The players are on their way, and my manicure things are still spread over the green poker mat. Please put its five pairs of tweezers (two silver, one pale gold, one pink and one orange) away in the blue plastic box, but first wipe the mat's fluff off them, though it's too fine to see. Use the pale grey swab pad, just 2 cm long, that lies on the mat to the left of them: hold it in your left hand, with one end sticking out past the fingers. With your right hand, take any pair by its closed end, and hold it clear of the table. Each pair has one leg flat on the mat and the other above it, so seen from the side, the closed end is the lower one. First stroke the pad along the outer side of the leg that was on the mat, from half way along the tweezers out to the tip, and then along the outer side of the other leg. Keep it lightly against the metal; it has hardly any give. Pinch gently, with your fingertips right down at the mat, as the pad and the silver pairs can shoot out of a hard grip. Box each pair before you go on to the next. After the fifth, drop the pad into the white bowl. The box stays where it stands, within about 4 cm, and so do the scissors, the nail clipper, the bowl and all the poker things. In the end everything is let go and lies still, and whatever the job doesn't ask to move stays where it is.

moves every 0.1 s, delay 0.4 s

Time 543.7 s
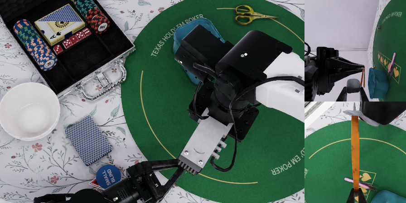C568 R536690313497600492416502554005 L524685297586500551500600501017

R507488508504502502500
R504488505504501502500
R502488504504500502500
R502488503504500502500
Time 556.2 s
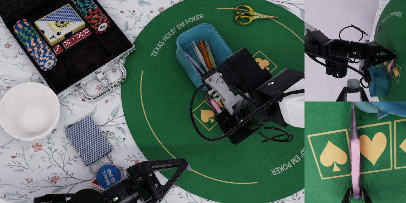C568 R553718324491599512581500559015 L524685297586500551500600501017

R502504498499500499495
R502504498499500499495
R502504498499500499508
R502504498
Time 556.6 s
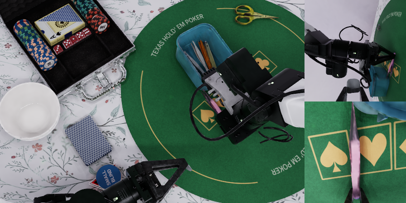C568 R553718325491599512581500559009 L524685297586500551500600501017

R502502498
R502501498
R502499496
R502497494
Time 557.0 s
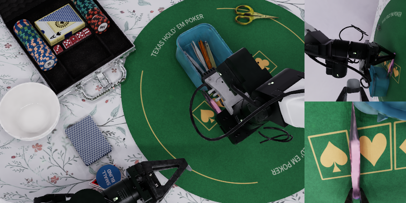C568 R553718325491599512581500559009 L524685297586500551500600501017

R501493489
R501489484
R501484482498495499500
R500478481498491500500
R500473485498484500500
R499469490500478501500
R496465494501474502500
R493463499502471503500
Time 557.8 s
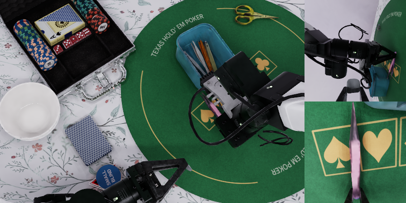C568 R553718322492599511580499561009 L524685297586500551500600501017

R491460502503470504500
R490458504503470504500
R492458503503470505500
R493458502503470505500
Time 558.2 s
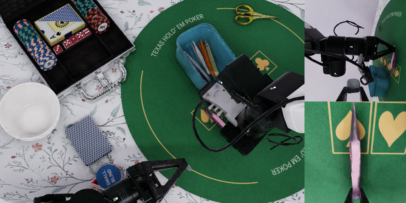C568 R555716318495600506570499572009 L524685297586500551500600501017

R495459501503470505500
R495459500503469505500
R495458501503469506500
R495458500503470506500
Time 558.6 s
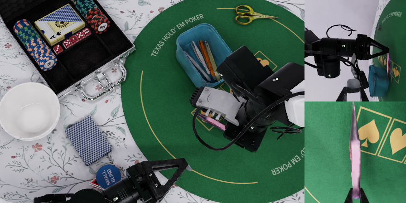C568 R554710318494600504547500588009 L524685297586500551500600501017

R496458500503470507500
R496458500503470507500
R496459502503471507500
R495460505503471507500
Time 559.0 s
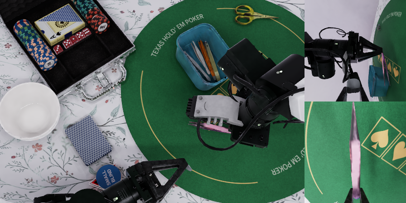C568 R552705318493600500516501599009 L524685297586500551500600501017

R494462508503471507500
R494464511503470507500
R495469512502470506500
R495473511501470506500
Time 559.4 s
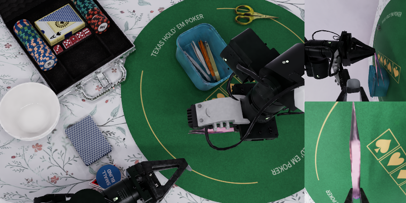C568 R551699318491600498488501599009 L524685297586500551500600501017

R495474510500470506500
R495472510500470506500
R494471511501470506500
R495472510501470506500
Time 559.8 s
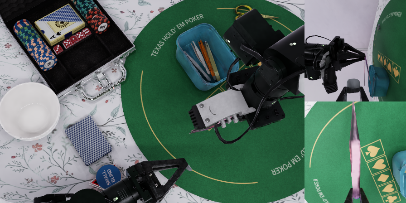C568 R549692322488599498464498593009 L524685297586500551500600501017

R495473506500472506500
R495473503500473506500
R493476493499479506500
R490478483499485506500
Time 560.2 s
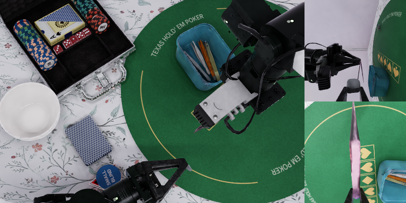C568 R547689327487599495437496577009 L524685297586500551500600501017

R488481474499491505500
R486482470499495504500
R487482469499497504500
R489479473500499505500
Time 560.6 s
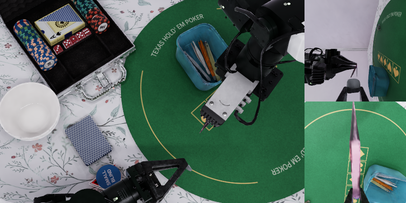C568 R545686330486599493421494561009 L524685297586500551500600501017

R492477478501502506500
R493478481502503506500
R492479482502503506500
R492479484502503506500
